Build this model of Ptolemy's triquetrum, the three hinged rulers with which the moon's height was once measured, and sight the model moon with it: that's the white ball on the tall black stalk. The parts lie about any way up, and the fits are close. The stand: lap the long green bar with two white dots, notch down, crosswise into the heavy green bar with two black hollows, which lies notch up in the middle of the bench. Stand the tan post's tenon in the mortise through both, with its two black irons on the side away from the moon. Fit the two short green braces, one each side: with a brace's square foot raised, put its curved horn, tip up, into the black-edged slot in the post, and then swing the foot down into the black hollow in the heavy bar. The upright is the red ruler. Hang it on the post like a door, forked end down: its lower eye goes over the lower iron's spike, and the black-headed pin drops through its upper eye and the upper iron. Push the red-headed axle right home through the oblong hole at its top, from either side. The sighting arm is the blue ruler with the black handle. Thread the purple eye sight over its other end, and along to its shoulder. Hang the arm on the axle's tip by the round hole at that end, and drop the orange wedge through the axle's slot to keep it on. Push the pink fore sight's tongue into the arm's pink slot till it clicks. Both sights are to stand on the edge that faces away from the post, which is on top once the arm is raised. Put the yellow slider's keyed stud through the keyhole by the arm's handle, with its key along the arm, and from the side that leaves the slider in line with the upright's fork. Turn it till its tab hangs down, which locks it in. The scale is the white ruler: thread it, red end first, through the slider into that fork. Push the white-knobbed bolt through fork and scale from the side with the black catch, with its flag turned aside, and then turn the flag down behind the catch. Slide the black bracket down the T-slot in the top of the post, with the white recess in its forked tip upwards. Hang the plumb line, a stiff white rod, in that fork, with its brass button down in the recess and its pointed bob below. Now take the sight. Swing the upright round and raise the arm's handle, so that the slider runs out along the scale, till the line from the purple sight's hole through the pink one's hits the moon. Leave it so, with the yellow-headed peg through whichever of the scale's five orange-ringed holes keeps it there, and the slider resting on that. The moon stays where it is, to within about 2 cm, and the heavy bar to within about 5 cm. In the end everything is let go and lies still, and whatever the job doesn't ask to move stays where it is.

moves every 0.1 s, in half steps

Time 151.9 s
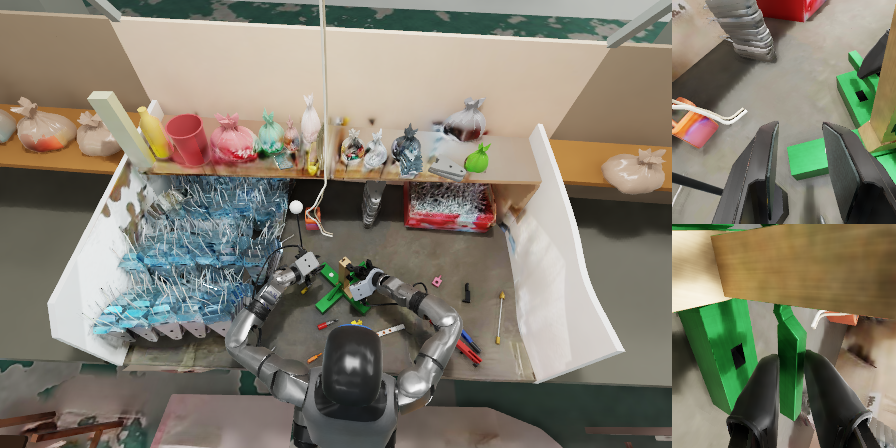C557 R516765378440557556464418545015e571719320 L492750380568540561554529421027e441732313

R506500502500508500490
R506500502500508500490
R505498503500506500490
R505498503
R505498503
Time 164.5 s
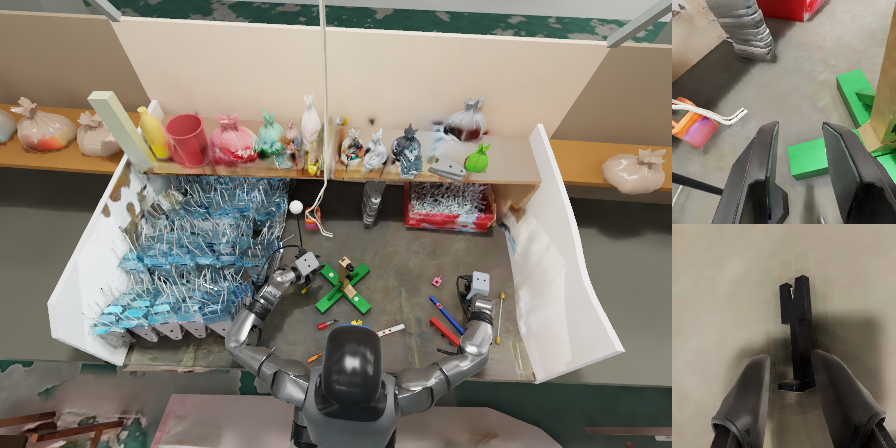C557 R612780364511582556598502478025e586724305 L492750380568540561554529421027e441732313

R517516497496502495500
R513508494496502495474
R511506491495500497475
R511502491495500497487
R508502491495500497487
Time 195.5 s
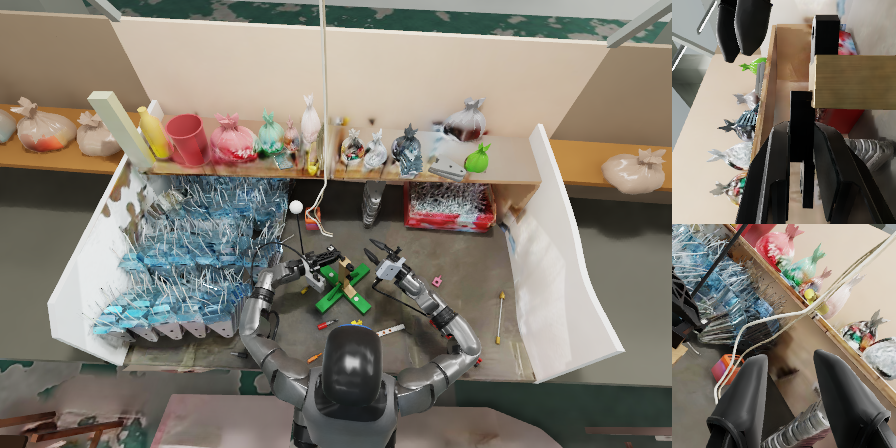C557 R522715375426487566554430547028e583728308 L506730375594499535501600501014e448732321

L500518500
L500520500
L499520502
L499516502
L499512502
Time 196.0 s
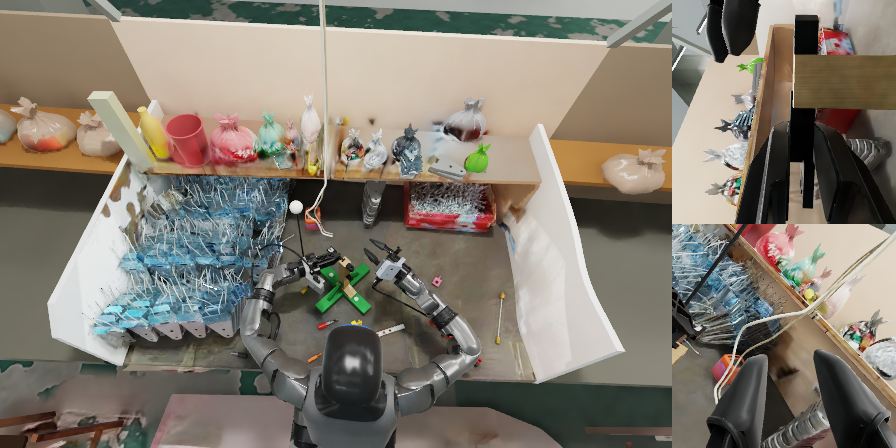C557 R522715375426487566554430547028e583728308 L506733375594499535501600501014e449733321

L500510500
L498510499
L498510499
L500510500
L500510500
L500510500
L500510500
L500510500
L500508500
L500508500
L500508500
L500508500
L500508500
L500508500
L500508500
L500500500500500500490
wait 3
L500502500500500500522
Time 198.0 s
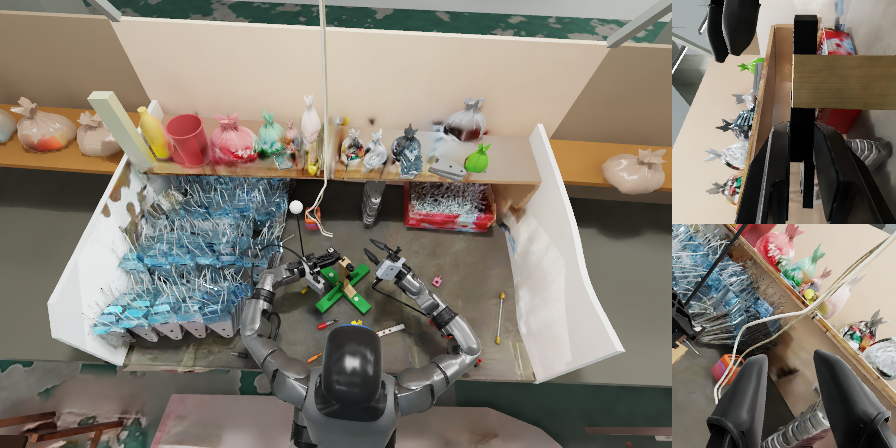C557 R522715375426487566554430547028e583728308 L506733375594498535502600501014e449733321

L500502500500500500522
L500498500501500498517
L500492500
L500490500
L500490500
L500490500
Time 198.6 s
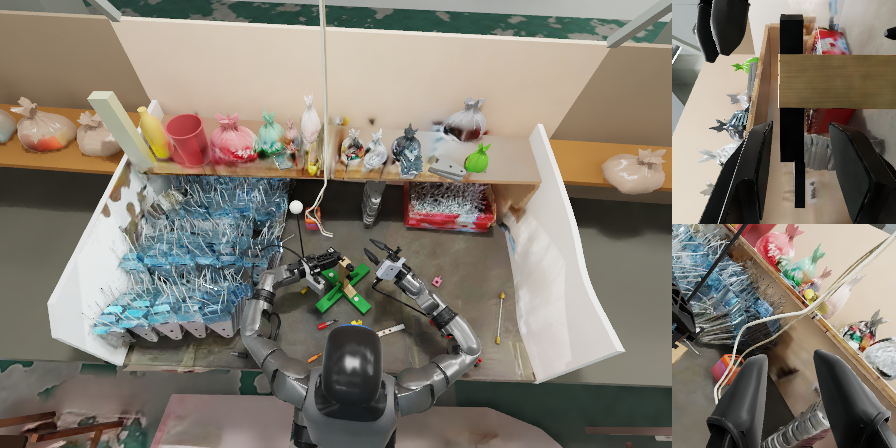C557 R522715375426487566554430547028e583728307 L506735375594500535500600500035e449734320

R508506498497502501487 L491490496
R517510499495504504487 L481490492
R539522495490508508493 L466488487
R557530490488512511500 L459484482503502495500
R585542480482520517500 L465482484503502495500
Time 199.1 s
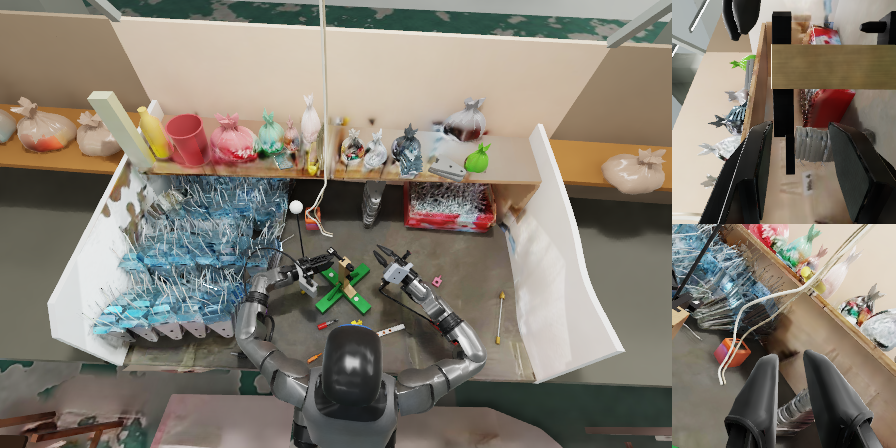C557 R529720375429490570557434548016e586729303 L501736374593502536498600500035e446733318

R601548474478526519500 L476480489503502492500
R616552466476530522500 L486482496503500492500
R618550463476532525500e522478419 L492484497502500494500
R621550458475534527500e516468424 L494484501503500495500
R622540456479536524500 L497484501503500495500
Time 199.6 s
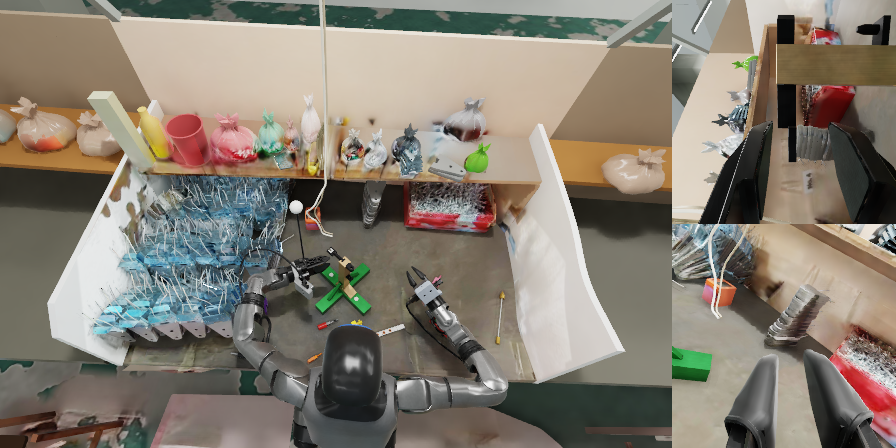C557 R558738365452501588579456543016e592723284 L498735372594501535499600499035e445733317

R624536455480538523500 L497484501
R627542452479540524500 L500484500
R628546448479542524500 L498484499
R630550445478544522500 L497484501
R632558438474546521500 L497484501
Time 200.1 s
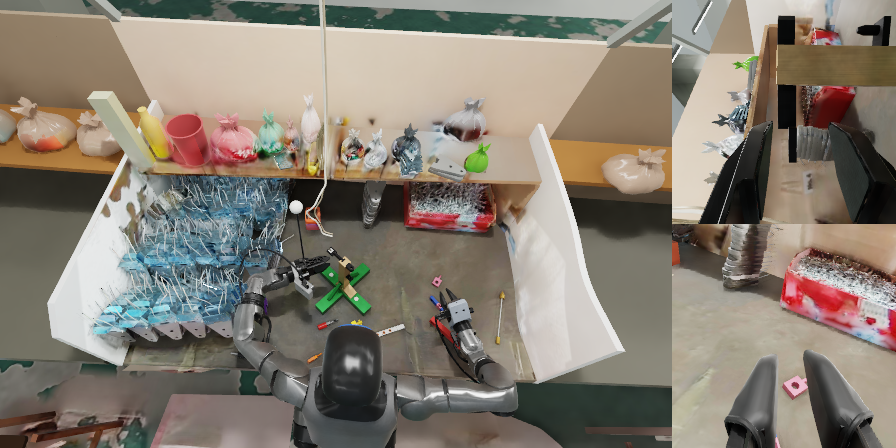C557 R585749354479513597594477524016e592712279 L498735372594501535499600499035e445733317

R635564433472548520500 L497486501
R638568426471550519500 L497486501
R637572420469550518500 L497484501
R631572419469548518500 L497486501
R623570416467548517500 L497486501
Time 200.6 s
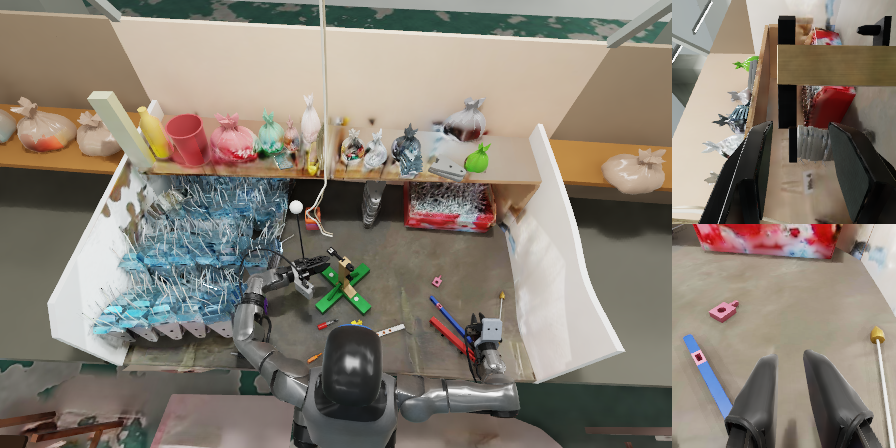C557 R611763340508531595600495493016e592712277 L498735372594501535499600500035e445733317

R608562420470542513500 L497486501
R589540441478536512500 L497486501
R570520467487528508500 L497486501
R559528458483524508500 L497486501
R544526459483518503500 L499488502
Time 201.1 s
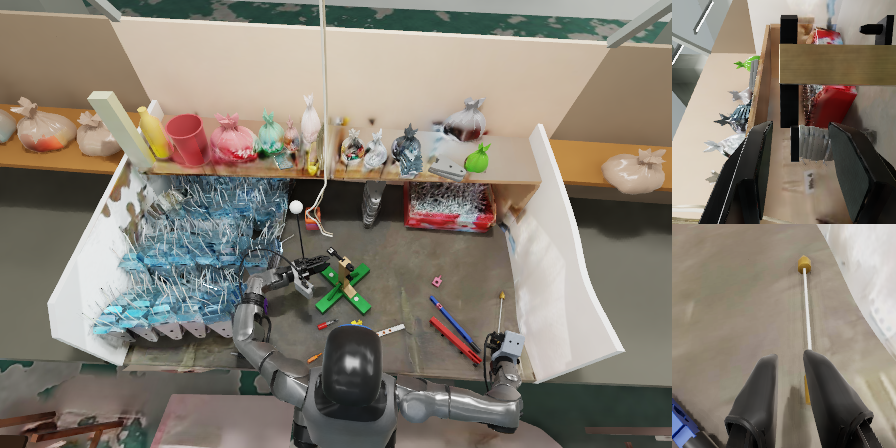C557 R626770330524544586596503472016e592715272 L498735372594500535500600500035e445733317

R532520466487514501500 L499488502
R522514474490508501500e500508486 L500488500
R517512478491506499500e500506486 L500488500
R512510482492502497500 L500488500
R510508485493502496500 L498488499
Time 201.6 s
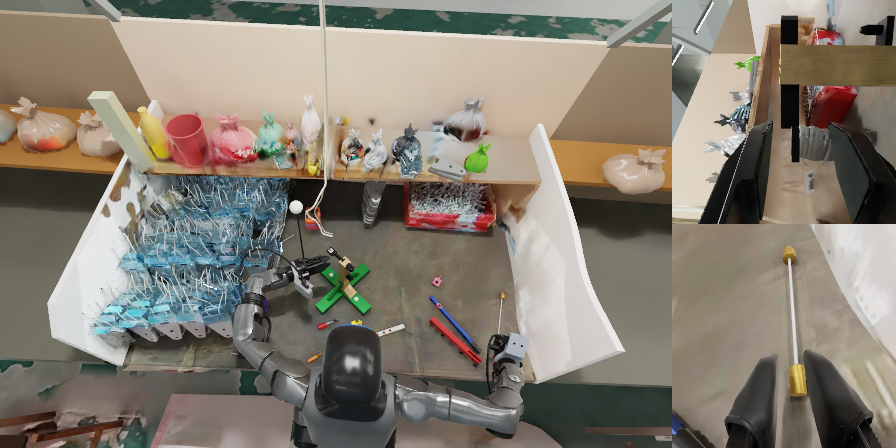C557 R629772328527547584594504467016e592717269 L498735372594500535500600500035e445732317

R510510481492502497500 L497488501
R510510481492502497500 L500488500
R510510481492502497500 L500490500
R510510481492504497500 L499490502
R508510481492502497500 L500490500
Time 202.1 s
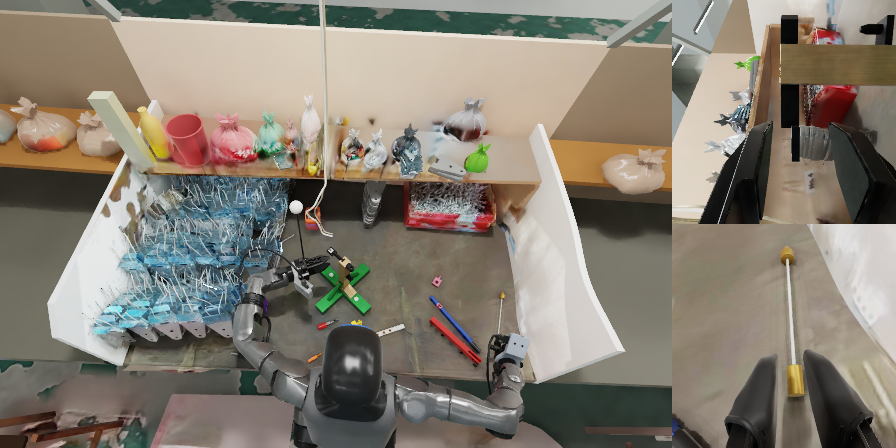C557 R629772328527547584594504467016e592717269 L498735372594500535500600500035e445732317

R508510481492502497500 L500490500
R508510484492502497500 L500488500
R508510484492502497500 L500488500
R508510484492502497500 L500488500
R508510481492502497500 L500488500
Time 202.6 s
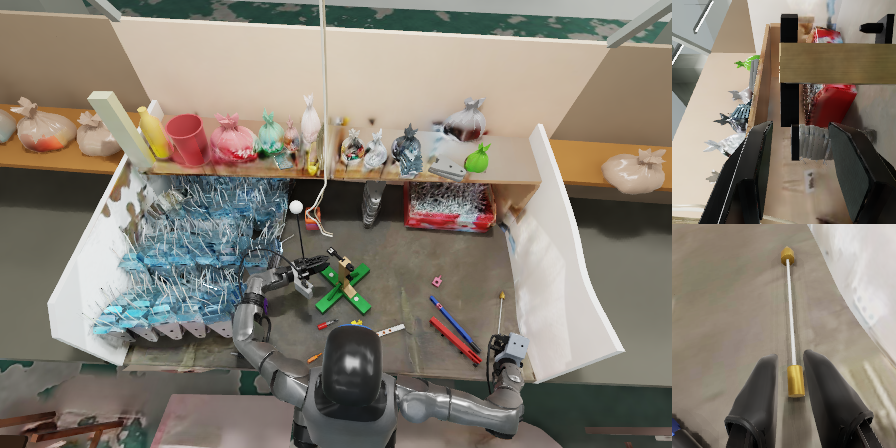C557 R629772328527547584594504467016e592717269 L498735372594500535500600500035e445732317

R508510481492502497500 L500488500
R508510481492502497500 L500488500
R508508484494502498500 L500488500
R508508484494502498500 L500488500
R508508484492502497500 L500488500
R509510482492502497500 L500488500
R508510481492502497500 L500488500
